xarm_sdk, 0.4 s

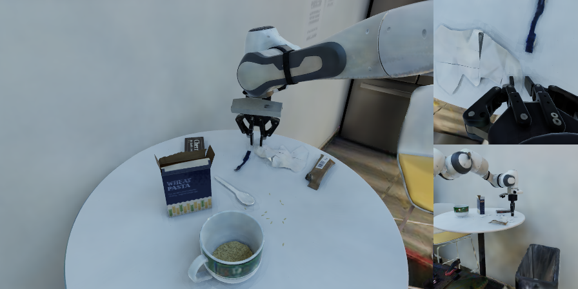R 726 -247 22, -2 0 -100, 97 24 -2, 23. Camera 434 443 508, 45 -70 -55, -85 -52 -3
arm.set_servo_cartesian([725.6, -246.7, 22.3, -179.0, -0.4, 104.2])
arm.set_gripper_position(234)

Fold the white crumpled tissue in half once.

arm.set_servo_cartesian([728.3, -247.0, 21.6, -179.7, -0.2, 104.2])
arm.set_gripper_position(235)
